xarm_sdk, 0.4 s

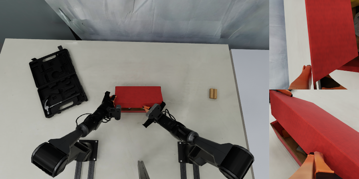R 223 -35 128, 55 64 -54, 76 -65 0, 0. L 279 139 127, 72 -37 -59, -61 8 -79, 9. Camera 60 22 971, 31 0 -95, 2 -100 0
right.set_servo_cartesian([223.4, -34.6, 127.9, 180.0, -57.3, 49.5])
right.set_gripper_position(0)
left.set_servo_cartesian([279.1, 139.0, 126.8, -126.5, -9.6, -109.9])
left.set_gripper_position(75)

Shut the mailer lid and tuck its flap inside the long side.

right.set_servo_cartesian([228.6, -37.9, 117.3, 179.5, -57.2, 49.3])
left.set_servo_cartesian([267.3, 138.8, 105.0, -133.9, -7.0, -111.0])
left.set_gripper_position(159)
